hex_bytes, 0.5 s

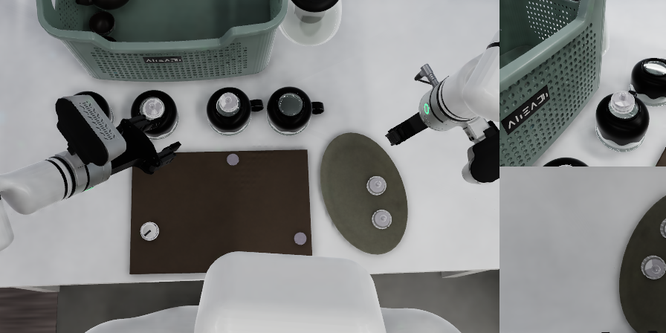R 236 890 279, -6 99 12, -86 1 -52, 33. L -136 929 280, 55 69 48, 62 5 -78, 37. Camera 1014, 0 97 24, 100 0 0

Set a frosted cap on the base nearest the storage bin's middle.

8008008008008008006A896AAA89697067818F8595
